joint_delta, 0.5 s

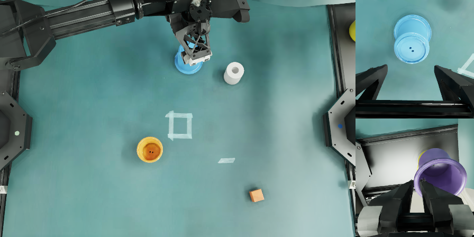R joints -93 -25 36 4 75 -87, 230 -466 199, 3 7 -100, 100 -9 3, 7. L joints 22 38 -28 0 79 2, 188 -17 106, -2 5 -100, -94 -35 0, 65. Camera -133 4 790, 21 -1 -98, -1 -100 0

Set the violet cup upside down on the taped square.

R618450538574474656493 L506325719511364516501
